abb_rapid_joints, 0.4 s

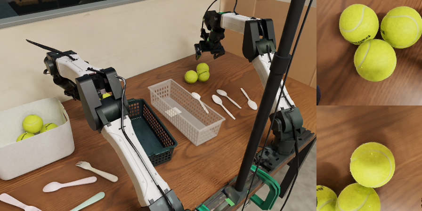R joints -19 141 134 -57 1 7, 545 -448 112, 38 -15 -91, -44 -90 -3, 92. L joints -1 146 139 -63 32 62, 561 168 117, 28 -52 -80, -91 -41 -5, 91. Camera -193 437 655, 63 -49 -60, -61 -79 1
T_ROB_R: MoveAbsJ [-18.9,141.5,134.0,-57.5,0.6,6.7], vmax, fine, tool0;
T_ROB_R: g_MoveTo 92.0;
T_ROB_L: MoveAbsJ [-0.6,145.5,139.2,-63.5,32.4,61.8], vmax, fine, tool0;
T_ROB_L: g_MoveTo 91.5;

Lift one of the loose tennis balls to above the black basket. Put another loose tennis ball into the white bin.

T_ROB_L: MoveAbsJ [-0.9,147.9,140.6,-64.1,34.0,62.0], vmax, fine, tool0;
T_ROB_L: g_MoveTo 91.9;
